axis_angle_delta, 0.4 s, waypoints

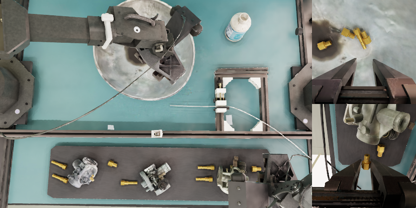R -233 -261 72, 1 -1 -100, 100 0 1, 13. L 71 13 62, 0 -1 -100, -71 -71 1, 26. Camera -164 11 793, 18 1 -98, 2 -100 0

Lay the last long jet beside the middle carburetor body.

right position: 0.0 0.1 -2.0; rotation: -0.14 -0.15 0.98 0.4; gripper: 0.0
left position: -0.3 0.3 -2.5; rotation: -0.23 0.26 0.94 7.6; gripper: 2.6
